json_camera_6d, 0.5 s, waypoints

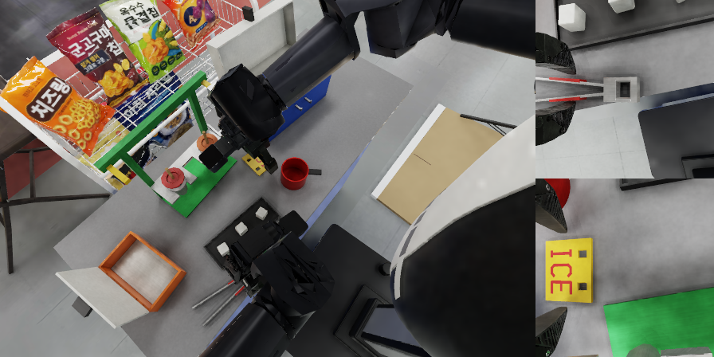R -24 -52 803, 12 31 94, -67 -67 31, 90. L -62 243 648, -18 53 83, 61 72 -33, 39. Camera 704, 0 -42 -91
{"right": {"position": [-0.024, -0.052, 0.803], "rotation": [-0.733, 0.669, -0.126, -0.669, -0.674, 0.313], "gripper": 0.090}, "left": {"position": [-0.062, 0.243, 0.648], "rotation": [0.774, -0.441, 0.454, 0.607, 0.722, -0.333], "gripper": 0.039}}

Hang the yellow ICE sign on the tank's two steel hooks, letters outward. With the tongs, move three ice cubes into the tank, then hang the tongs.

{"right": {"position": [-0.023, -0.054, 0.804], "rotation": [-0.730, 0.672, -0.125, -0.672, -0.671, 0.314], "gripper": 0.037}, "left": {"position": [-0.063, 0.243, 0.648], "rotation": [0.773, -0.443, 0.454, 0.608, 0.722, -0.330], "gripper": 0.024}}
